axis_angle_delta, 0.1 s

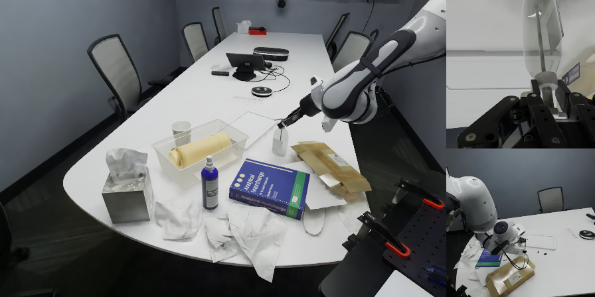R 641 -138 145, 62 19 -76, -28 96 0, 25. Camera 133 578 614, 63 -52 -57, -62 -78 2

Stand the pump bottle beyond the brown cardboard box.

position: 1.1 1.4 -0.2; rotation: 0.28 -0.74 0.61 2.4; gripper: 0.0
